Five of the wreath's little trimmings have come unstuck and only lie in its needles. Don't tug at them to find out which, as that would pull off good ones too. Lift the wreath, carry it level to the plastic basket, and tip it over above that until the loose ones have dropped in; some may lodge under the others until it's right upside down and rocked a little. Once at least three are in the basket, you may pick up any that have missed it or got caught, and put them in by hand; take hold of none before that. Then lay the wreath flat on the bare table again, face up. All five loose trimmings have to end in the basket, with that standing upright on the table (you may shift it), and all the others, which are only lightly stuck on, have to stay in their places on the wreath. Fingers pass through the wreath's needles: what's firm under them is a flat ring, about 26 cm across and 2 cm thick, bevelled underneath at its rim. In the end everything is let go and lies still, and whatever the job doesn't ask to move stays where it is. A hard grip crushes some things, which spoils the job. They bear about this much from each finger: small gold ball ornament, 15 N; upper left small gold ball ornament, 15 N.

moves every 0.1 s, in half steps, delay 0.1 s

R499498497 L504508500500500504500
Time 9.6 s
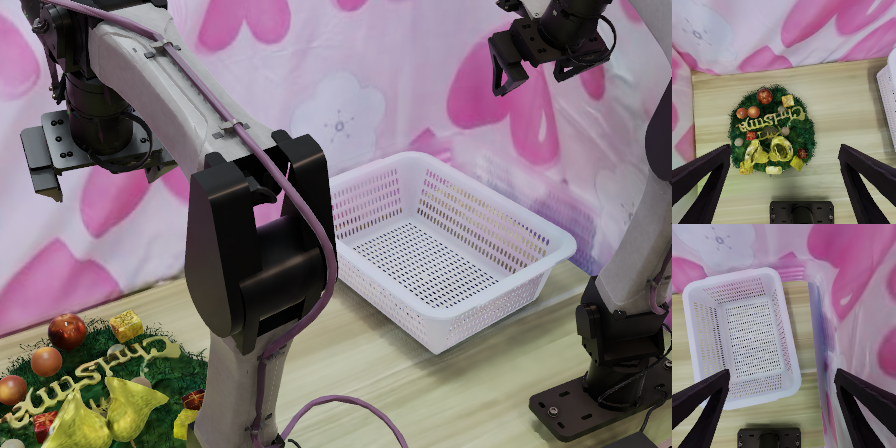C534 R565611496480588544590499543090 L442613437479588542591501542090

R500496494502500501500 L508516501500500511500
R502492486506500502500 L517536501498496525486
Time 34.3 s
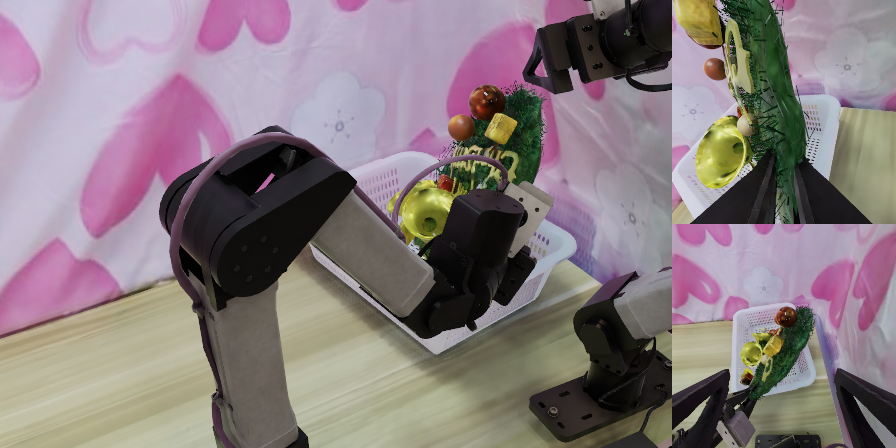C534 R566591463465560572590501543090 L551641457537523590585531458010

L431322489504502328491
L430324491505502327491
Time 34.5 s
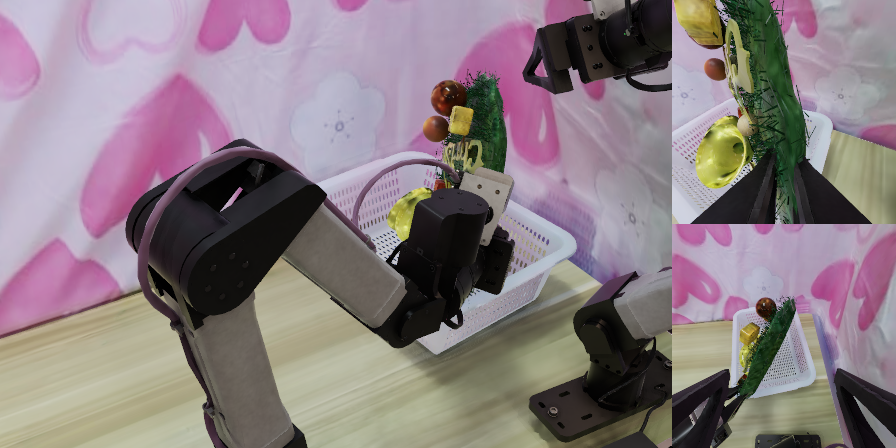C534 R566591463465560572590501543090 L546636456541514590591500459010

L434348497501504331491
L435366501497504334491
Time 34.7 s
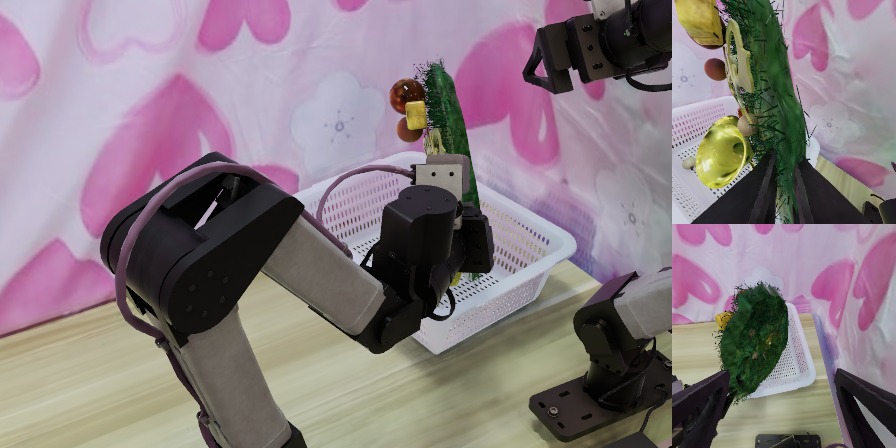C534 R566591463465560572590501543090 L541631456542504591587468462010

L433384509491502340491
L433394515487500345491
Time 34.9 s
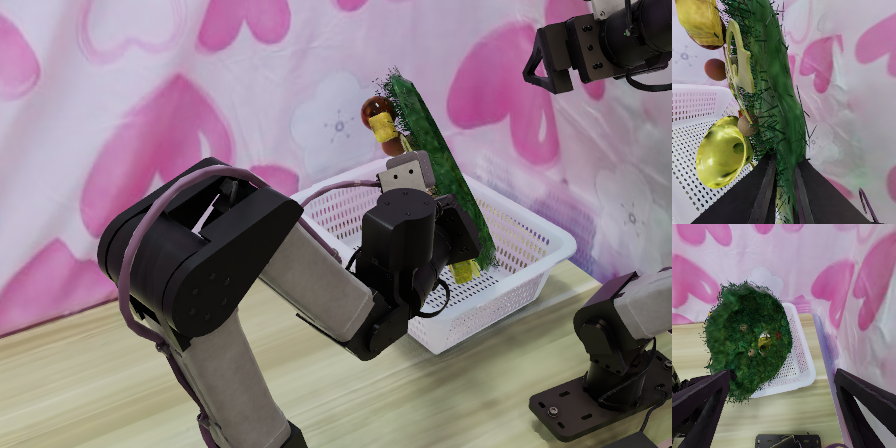C534 R566591463465560572590501543090 L537629458540499592573440467010

L434408524479494353491
L434422529471490360491
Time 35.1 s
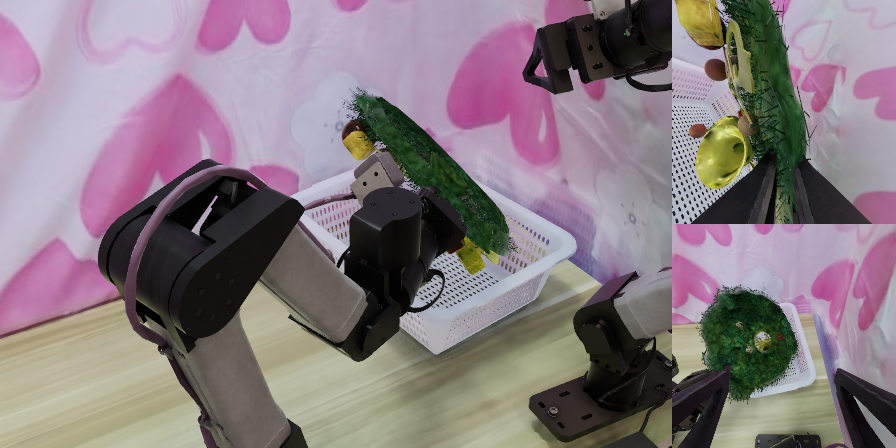C534 R566591463465560572590501543090 L533628460536496593553419476010

L442424535462484367491
L450422542455478373491
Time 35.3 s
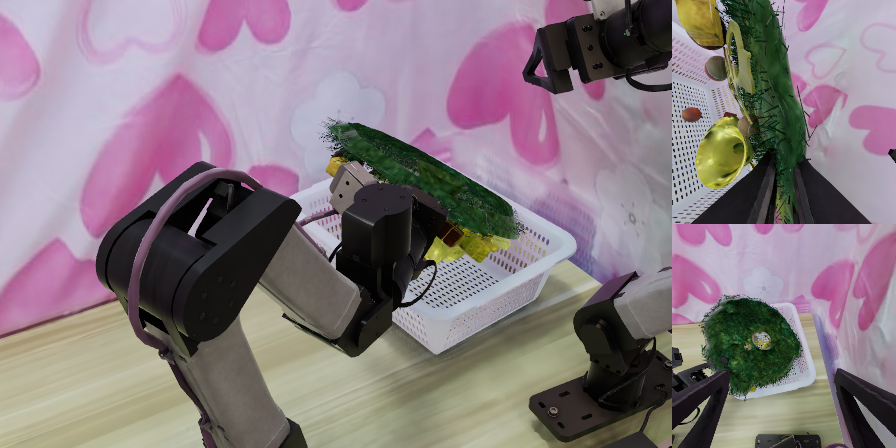C534 R566591463465560572590501543090 L528629462532500595530405490010

L465404548459478390491
L473398549460480408491
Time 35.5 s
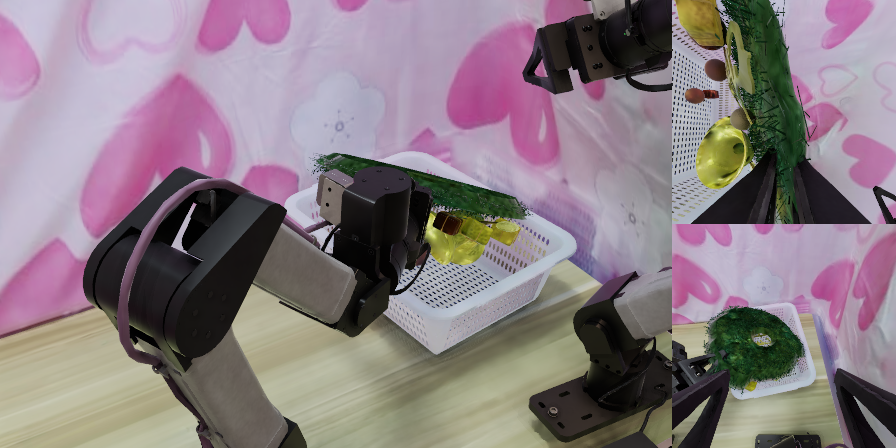C534 R566591463465560572590501543090 L526629465527508596507400506010

L477398549469488435491
L483400545475498457491
